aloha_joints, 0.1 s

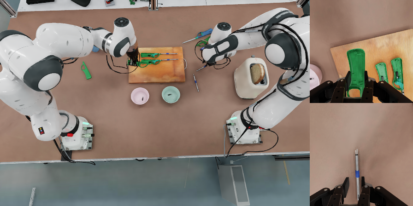R joints 41 12 -16 -145 10 157 79, 419 -343 45, -1 0 -100, -88 -47 1, 30. L joints -70 13 24 -129 -12 143 -112, 392 137 129, 2 -6 -100, 97 -24 3, 31. Camera -230 25 1098, 33 0 -94, -4 -100 -1
[-1.216, 0.223, 0.423, -2.258, -0.215, 2.503, -1.950, 0.35, 0.716, 0.216, -0.279, -2.537, 0.168, 2.743, 1.381, 0.34]

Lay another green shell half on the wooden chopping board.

[-1.216, 0.500, 0.357, -1.980, -0.272, 2.437, -2.214, 0.00, 0.716, 0.216, -0.279, -2.537, 0.168, 2.743, 1.381, 0.34]
